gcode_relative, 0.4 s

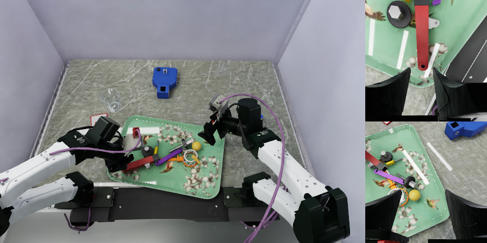R 233 -140 157, 50 76 -41, 83 -55 -1, 86. L 120 171 71, 15 -49 -86, -94 -34 3, 42. Camera -197 -38 878, 53 -2 -85, -1 -100 1

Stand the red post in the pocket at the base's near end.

T1 G91 G1 X0.0 Y0.3 Z-0.2 A0.0 B-0.2 C0.2 S86.4
T2 G91 G1 X8.9 Y-7.5 Z-4.6 A-0.7 B-1.5 C1.0 S42.3
